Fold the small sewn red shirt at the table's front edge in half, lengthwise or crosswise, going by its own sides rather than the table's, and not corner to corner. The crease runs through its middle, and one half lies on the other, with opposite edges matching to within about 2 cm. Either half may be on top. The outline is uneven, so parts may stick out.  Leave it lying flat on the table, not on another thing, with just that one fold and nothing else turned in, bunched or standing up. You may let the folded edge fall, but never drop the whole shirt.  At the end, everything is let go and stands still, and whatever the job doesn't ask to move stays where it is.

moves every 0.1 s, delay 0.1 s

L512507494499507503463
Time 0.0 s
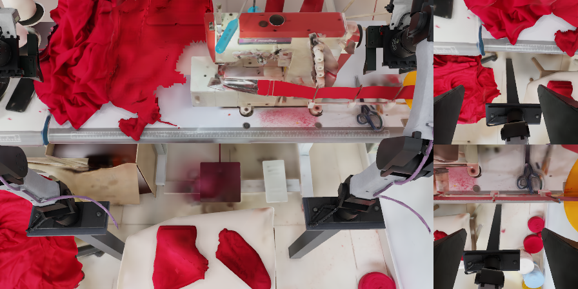C565 R605683386501588547600499501087 L380683381498589546600500503087

L524514489497514506463
L521510489498513506480
L521508489501515508500
L524511488501517510500
L520509489500514508500
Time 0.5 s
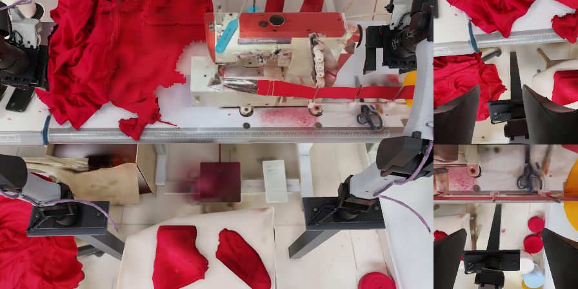C565 R605683386501588547600499501087 L389689377501591542599505487050

L520510491500514508500
L523514492500516509500
L520511492500514508500
L520512492500514508500
L523514493501515509500
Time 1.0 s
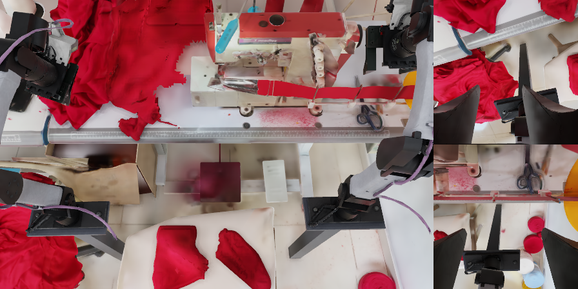C565 R605683386501588547600499501087 L399696373502593538593512466050

L520512494501513508500
L520514495500514508500
L523516496500515508500
L521514496500513507500
L522516498500514508500
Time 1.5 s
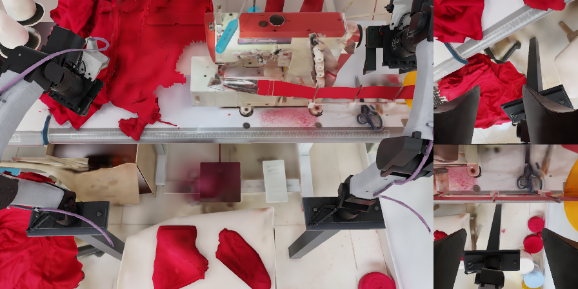C565 R605683386501588547600499501087 L410703370501594535583519447050

L525519500500515509500
L522519500499513508500
L523521500498514508500
L526522502498516509500
L524520501498515508500
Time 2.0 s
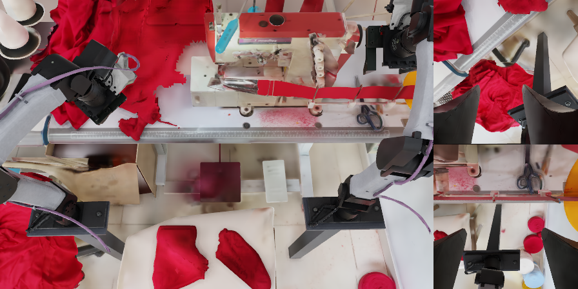C565 R605683386501588547600499501087 L421710369500594534569524432050

L524522502497515508500
L527523503498516507500
L526522503498515506500
L526524502497516507500
L527524503497517506500
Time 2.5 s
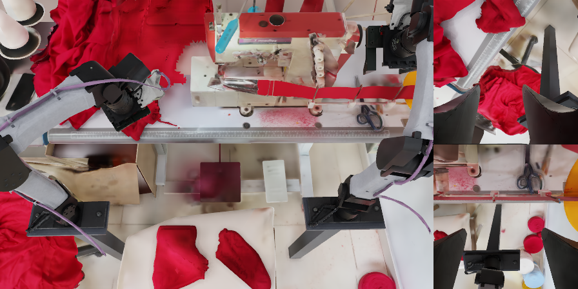C565 R605683386501588547600499501087 L433719370499596529552526418050

L528524504497516506500
L529524505497517506500
L532523506497517505500
L533520508498517503500
L525510507499512501500
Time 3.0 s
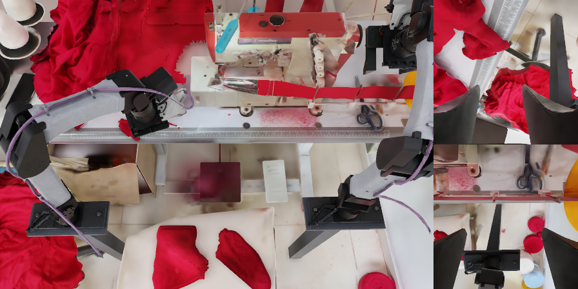C565 R605683386501588547600499501087 L443731370495597524532524408050

L523507507500511500500
L523506507500510499500
L524508507499510499500
L521507505499509500500
L519505505500508499500
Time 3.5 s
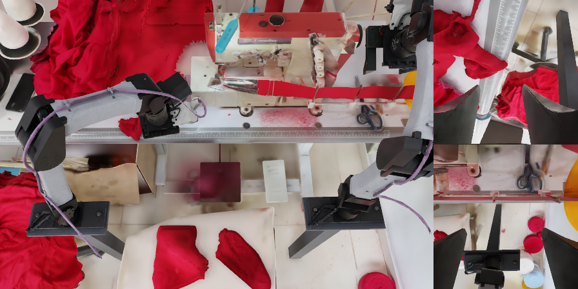C565 R605683386501588547600499501087 L450736372494597522520523405050

L518503504500507498500
L517503505500506498500
L517503505500506498500
L517504504499506499500
L516503503499506499500
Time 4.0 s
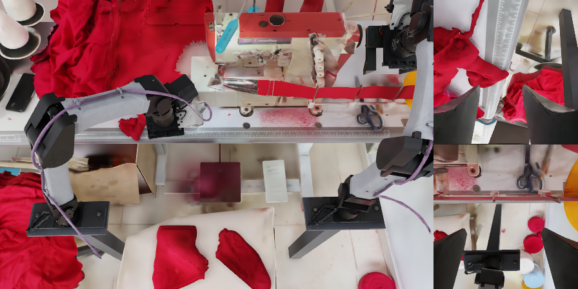C565 R605683386501588547600499501087 L453738373494597522515522404050

L513501502500505498500
L510499501500504498500
L510498501500503498500
L509498501500502497500
L509498501500502497500
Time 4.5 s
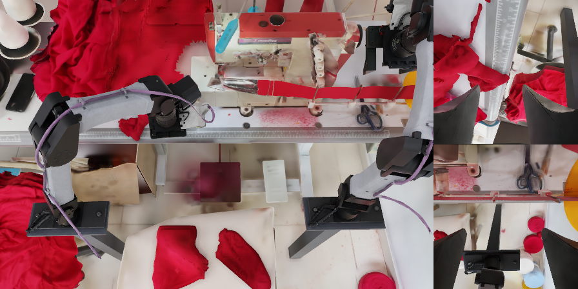C565 R605683386501588547600499501087 L454739374494598521512522403050

L508499501
L506499501
L503500501
hold
hold
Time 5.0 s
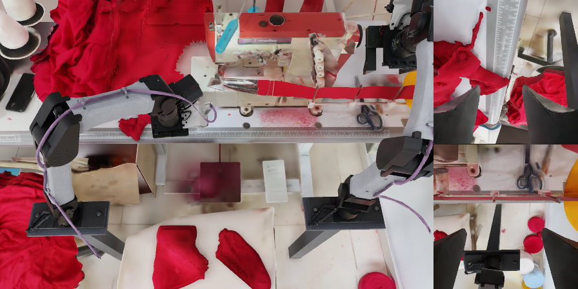C565 R605683386501588547600499501087 L457739374496598521511521403050

hold
L503508509500494500500
L506514516499490500500
L505515517499489500500
L501515514499487500500
L499512512500487499500
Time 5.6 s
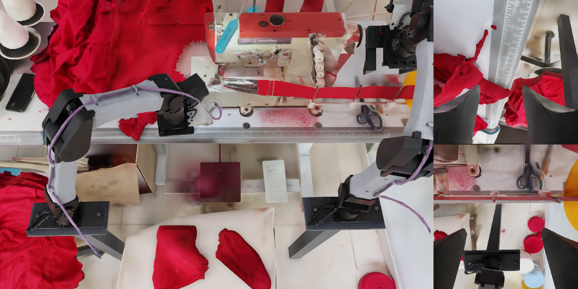C565 R605683386501588547600499501087 L460743377495598520514520403050

L499511510500487499500
L498509508500489499500
L498507506500491499500
L498507505500494499500
L497507505500495500500
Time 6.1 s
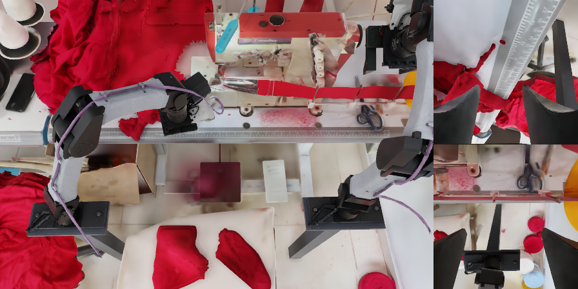C565 R605683386501588547600499501087 L461748380493598519523520405050

L496508505500495500500
L496509505500495500500
L496507504501496500500
L494505502500496500500
L493503501500496501500
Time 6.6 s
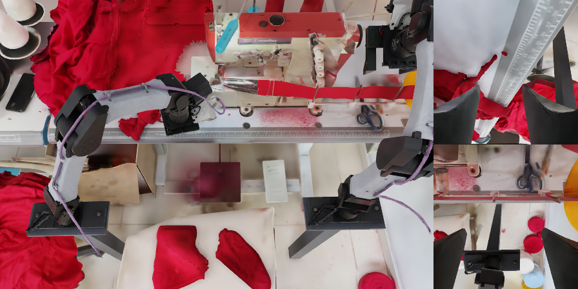C565 R605683386501588547600499501087 L462750381494598519524520405050

L492503500499496501500
L491503500499496501500
L492503500499496501500
L492503499499496501500
L494503498
L496503497
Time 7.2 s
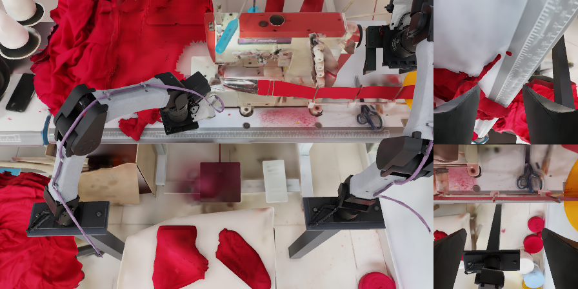C565 R605683386501588547600499501087 L461751382494598519527520406050

L498501498
hold
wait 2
L499501500
L499504500
L500507501
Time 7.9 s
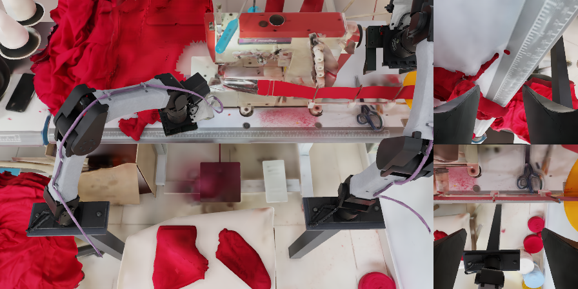C565 R605683386501588547600499501087 L460751381493598518528520406050

L501508502
L500508502
L500507502
L500506501500501501460
L499506501500501501460
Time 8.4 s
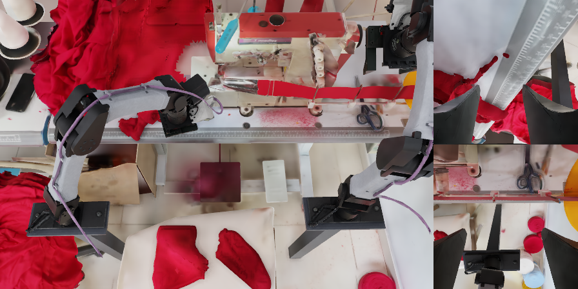C565 R605683386501588547600499501087 L460753381494598519528520406041

L500506500499501501468
L500506499499501501485
L500506499499501501491
L500505499499501501491
L500505499499501501491
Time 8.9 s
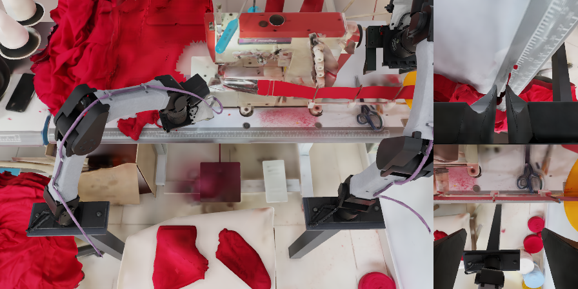C565 R605683386501588547600499501087 L460753381493598520528521406009

L500504499
L500503500
L500502500
L500502499
L500500500500500500491
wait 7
L500493494504502501491
L500485488508504503491
L503484480510509503491
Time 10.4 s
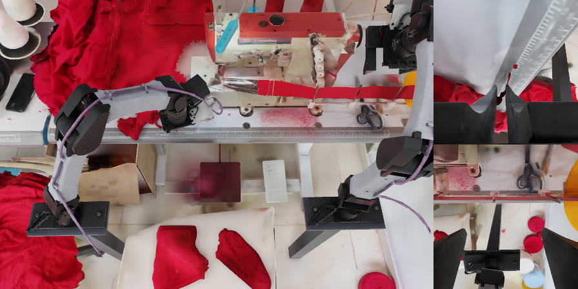C565 R605683386501588547600499501087 L460753381493598521527522406009

L507483472511514502491
L516483468511519500491
L523482466510521499491
L528482472510522498491
L531478480511522497491
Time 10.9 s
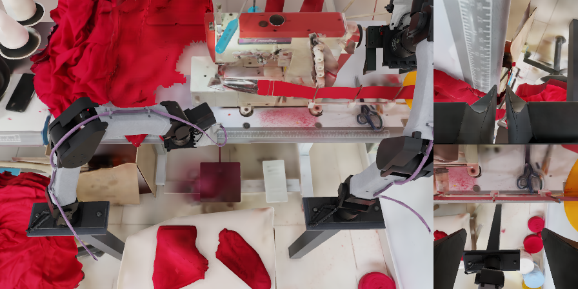C565 R605683386501588547600499501087 L464755368494595531506532405009

L533475488510521494491
L532474494508519493491
L528474497507517493491
L519474500506511494491
L519475500505510494491
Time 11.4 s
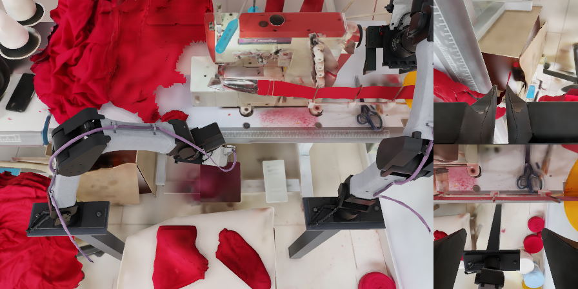C565 R605683386501588547600499501087 L473755362504593536485536408009

L519475500504509494491
L521475500504509493491
L522476500504509493491
L523476500504508493491
L523476500504508493491
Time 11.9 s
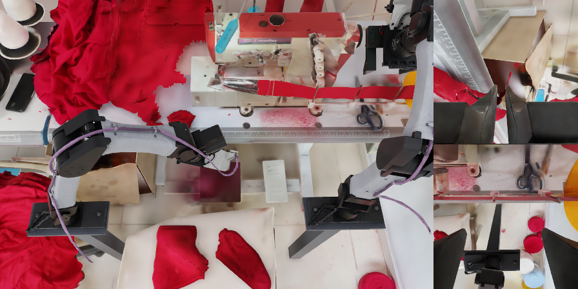C565 R605683386501588547600499501087 L476755362508593537478537410009

L524476500503508492491
L524476501503507492491
L521477501503505493491
L519476501503504493491
L518477502503503493491
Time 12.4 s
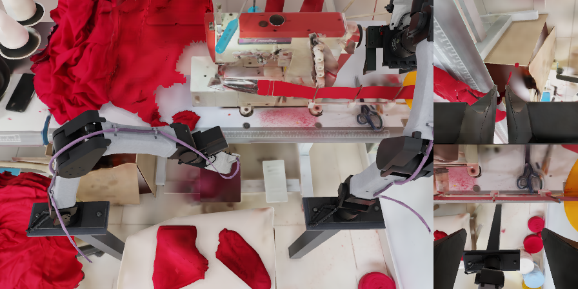C565 R605683386501588547600499501087 L478755361510593536474538411009

L518477502503503493491
L518477502503503493491
L514480501503502494491
L508484501502502496491
L505487501502501497491
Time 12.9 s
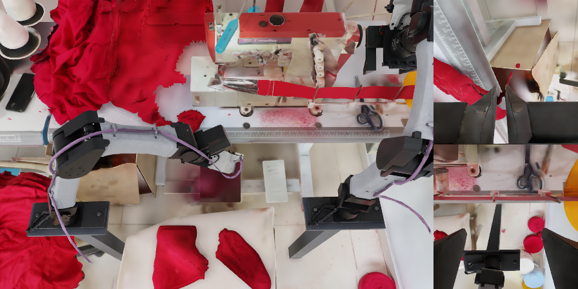C565 R605683386501588547600499501087 L482752361514592537473540412009

L503490501502500497491
L501495501
hold
L498501500
L498502500
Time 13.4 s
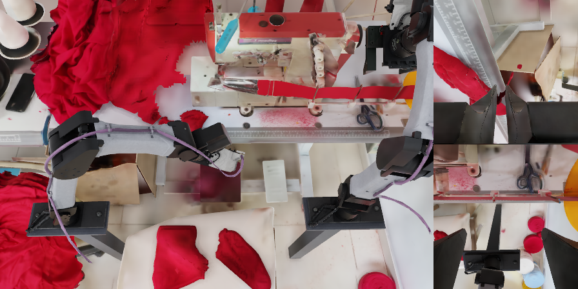C565 R605683386501588547600499501087 L483749362518591538473542413009

L498502500
L498502500
L498502500
L498502500
L498502500
L498502500
L498502500
L498502500
L498502500
L498502500
L498502500
L498502500
L498488505495498497491
L497474510491495494491
L501462518488492491491
L510453528488489486491
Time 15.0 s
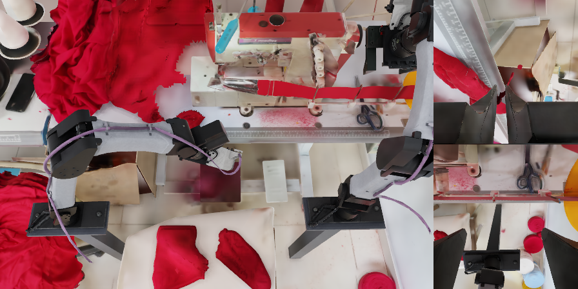C565 R605683386501588547600499501087 L481747363515593534474537411009

L514459533487488486491
L513469535485488489491
L513490537486487493491
L512512538486487497491
L509526533488488501492
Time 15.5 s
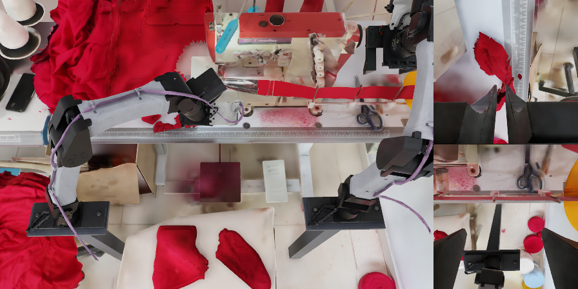C565 R605683386501588547600499501087 L483731378520594526495528404009

L508526529492490502492
L507521524495491501492
L506514515496494500491
L504513513496495500492
L503513513496495501492
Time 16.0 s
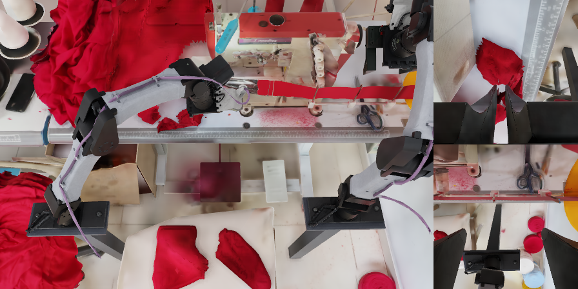C565 R605683386501588547600499501087 L485738387514597521504521402009

L503515514497496502492
L502516513497496502492
L501516512497496502492
L501515512497496501492
L500516512497496502492
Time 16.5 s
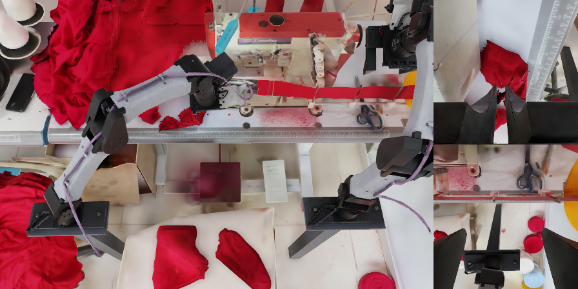C565 R605683386501588547600499501087 L487740391512597520507519402009

L499516512497496502492
L498516510497497502492
L497516508497497502492
L497515506497498502492
L497515505497498502492
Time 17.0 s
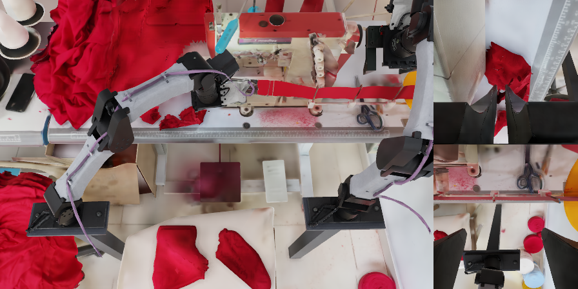C565 R605683386501588547600499501087 L487741393511597520508519402009

L497515505498498501492
L497515505498498501492
L496514504498498501492
L497513502497499502492
L498511500
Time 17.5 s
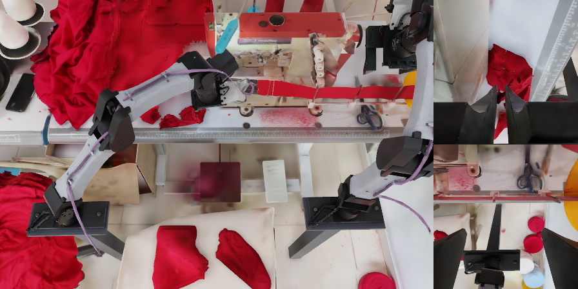C565 R605683386501588547600499501087 L487742394510597520510519402009

L498508499
L498507498
L498507498
L498507498
L498508502503499503492
L499508505507498504492
L498510506511497506492
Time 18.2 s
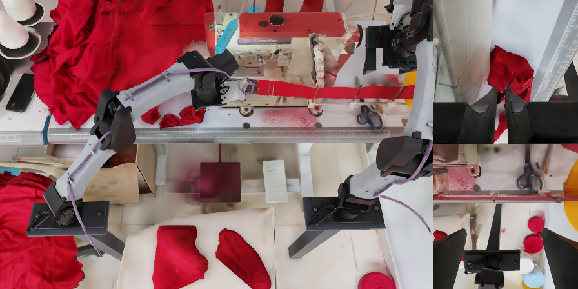C565 R605683386501588547600499501087 L487742396510597522510521403009

L498511502512496507492
L497505500510497506492
L498503498506498504492
L498503498502499502492
L499504497
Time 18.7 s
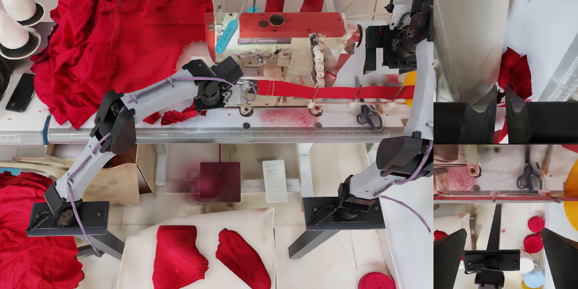C565 R605683386501588547600499501087 L487745398504594534511533406009

L499504496
L499504496
L499504496
L499504496
L499504496
L499504495
L499504495
L499504495
L499504495
L499504495
L499504495
L499504494
L499504494
L499504494
L499504494
L499504494
L499504494
L499504494
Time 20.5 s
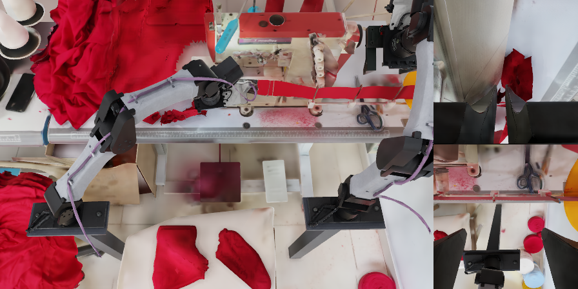C565 R605683386501588547600499501087 L487745398504594535512535407009

L499498490492502497492
L499492485486504494492
L498490479483506492492
L501489475484508490492
L502488469486510491492
L502488464487511492492
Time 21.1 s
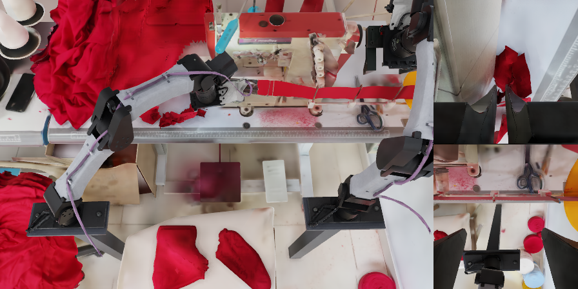C565 R605683386501588547600499501087 L485744395509597523511522403009

L503489466491510493492
L503488469494508494492
L504488482496505496492
L505487494498503497492
L507486501499502497492
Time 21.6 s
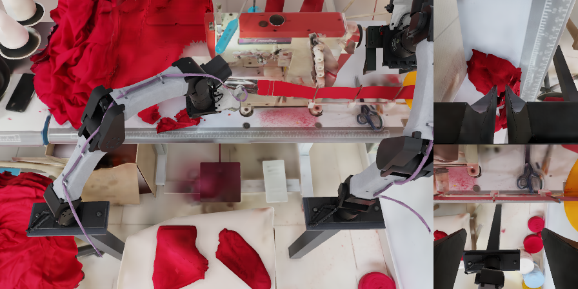C565 R605683386501588547600499501087 L484745388513598512507511401009

L510487502500502497492
L508491504500502497492
L507491505501501498492
L507492506
L507492507501500498492
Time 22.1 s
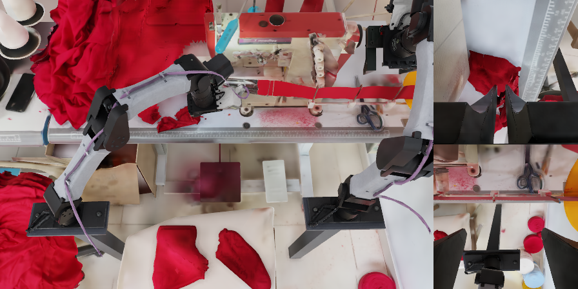C565 R605683386501588547600499501087 L485745390512599511507510401009

L506493507
L505492506
L504491503
L503491501
L503491500
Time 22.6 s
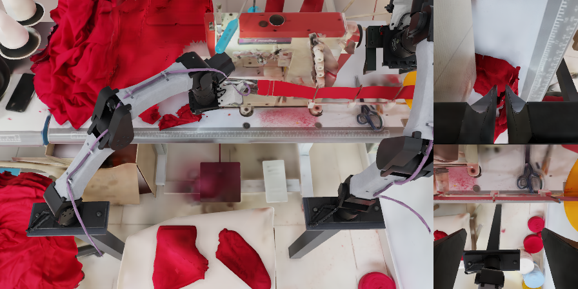C565 R605683386501588547600499501087 L485746392511599511508510401009

L503491500
L503491500
L503492499
L503492499
L502493499
L503493499
L502494499
L502494499
L502495499
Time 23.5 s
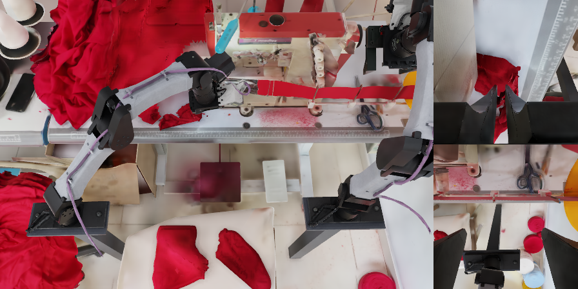C565 R605683386501588547600499501087 L486745392512599511508510401009

L502495499
L502495499
L501495499
L501495500
L501496500
L501497500
L500498500
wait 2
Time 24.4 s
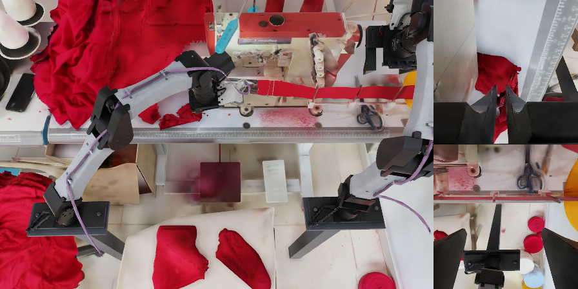C565 R605683386501588547600499501087 L486744392513599511508510401009

hold
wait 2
L499493495500501500492
L499486490500502499492
L498485483500503498492
L497491478499504498492
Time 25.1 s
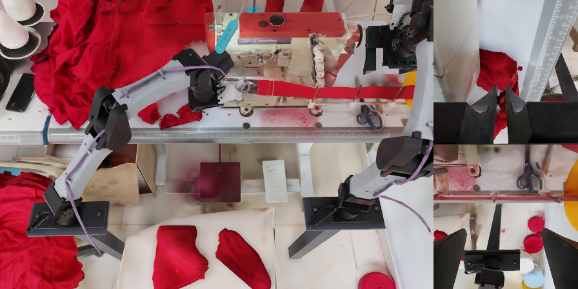C565 R605683386501588547600499501087 L486741391515598512508511401009

L498499477499505499491
L498505483498504501492
L498509485497503502492
L498509486498502501492
L498509485498502501492
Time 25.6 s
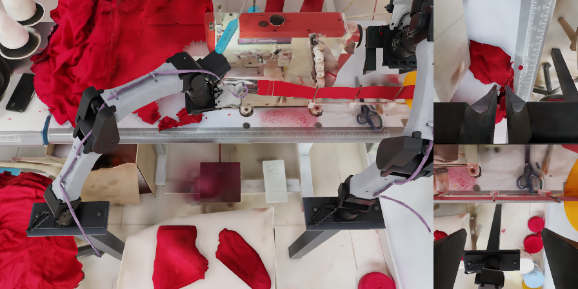C565 R605683386501588547600499501087 L485737386518597513504512401009

L499506484498502501492
L499506485498502501492
L499507485498502501492
L499507488
L499507491
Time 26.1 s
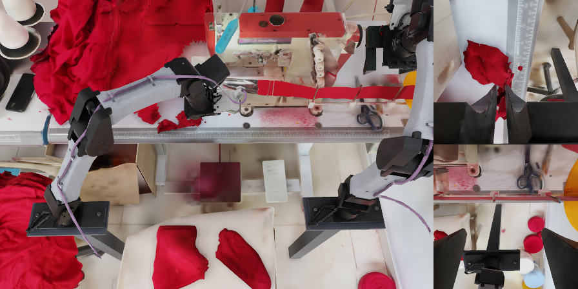C565 R605683386501588547600499501087 L485737382519597513501513401009

L499508493
L499508494
L499508494
L499507495
L499505497
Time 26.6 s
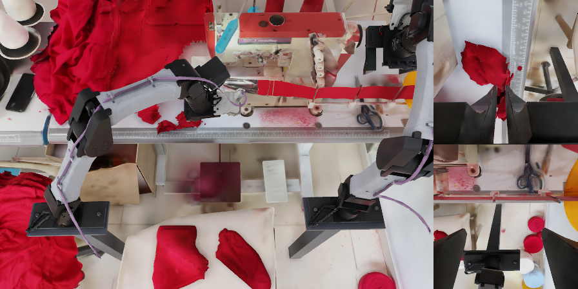C565 R605683386501588547600499501087 L485738381519598511500512401009

L500503498
hold
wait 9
L500501507499499500491
L501501514498497501492
L502502521498496502492
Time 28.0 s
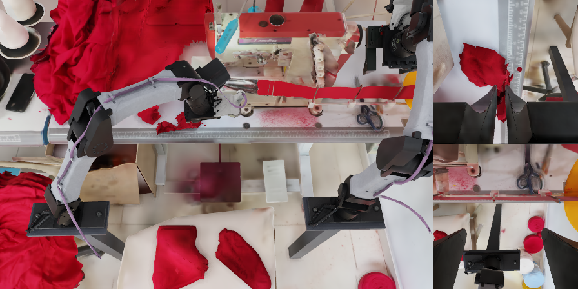C565 R605683386501588547600499501087 L485738380518598510500510401009

L503505527498496502492
L500507523499496502491
L500509522499496501491
L500508519499497502491
L500508519499497502492
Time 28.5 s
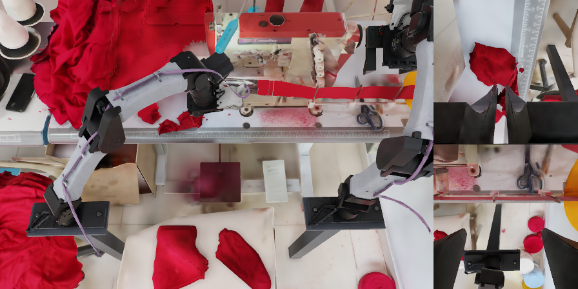C565 R605683386501588547600499501087 L486738386516598508503508400009

L498509517499497502491
L498510515500497502492
L497510514500497502491
L497512514500497503492
L496513514500496503492
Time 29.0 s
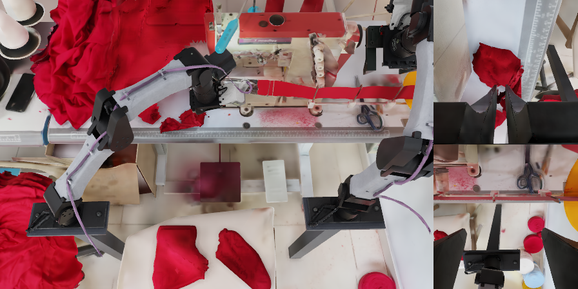C565 R605683386501588547600499501087 L487740388515599507505507400009

L496513515501496503492
L495510513501497503492
L494508512501498503492
L494507511501498502492
L494507511501498502492
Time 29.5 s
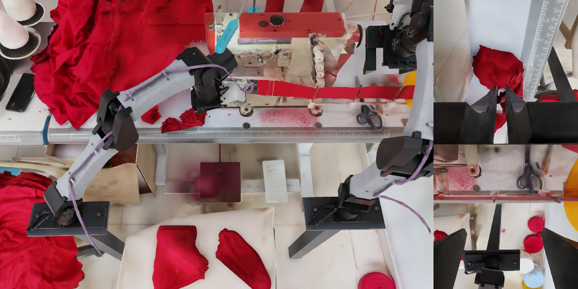C565 R605683386501588547600499501087 L488741390514599507506506400009

L493507511501498502491
L494507511501498502492
L494506509501498502492
L496505506
L496504504
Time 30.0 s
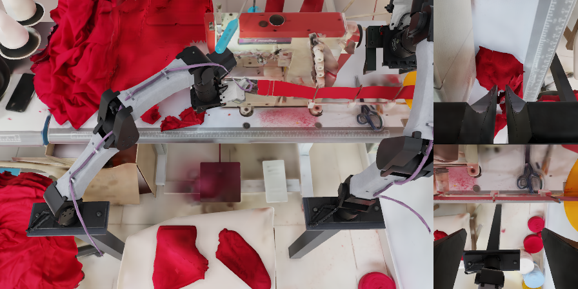C565 R605683386501588547600499501087 L487742391513599507508506400009

L497503503
L497502503
L498502502
L498502502
L498502502
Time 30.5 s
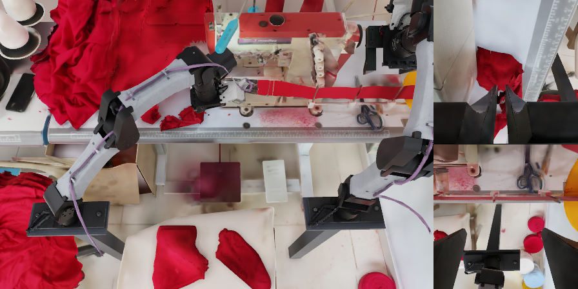C565 R605683386501588547600499501087 L487743391512599508508507401009

L498502501
L499501501
hold
L498499497501501499492
L497498493501502498492
L495494488501503498492
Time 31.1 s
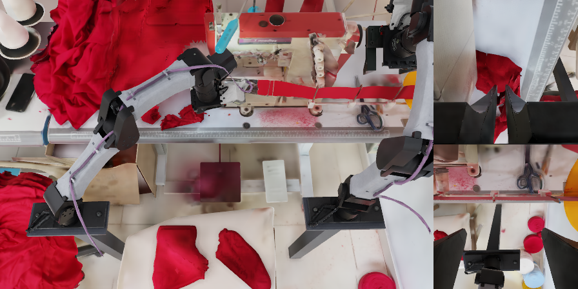C565 R605683386501588547600499501087 L487745392512599508508507401009

L498484483502504497491
L501485482501505497491
L503487482501505497491
L506490485500505497491
L507492488500504498491
